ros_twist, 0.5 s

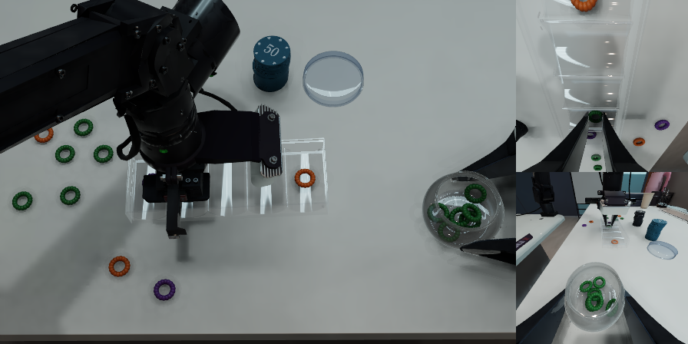R 291 -156 25, 1 94 -35, 100 -1 0, 74. L 331 124 16, -1 0 -100, -100 -2 1, 20. Camera 5 3 685, 45 6 -89, 0 -100 -7

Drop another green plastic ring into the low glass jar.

right_twist: {linear: {x: 0.000, y: 0.000, z: 0.000}, angular: {x: 0.00, y: 0.00, z: 0.00}}
right_gripper: {position: 0.033}
left_twist: {linear: {x: -0.013, y: -0.070, z: 0.086}, angular: {x: -0.21, y: 0.00, z: 0.00}}
left_gripper: {position: 0.000}
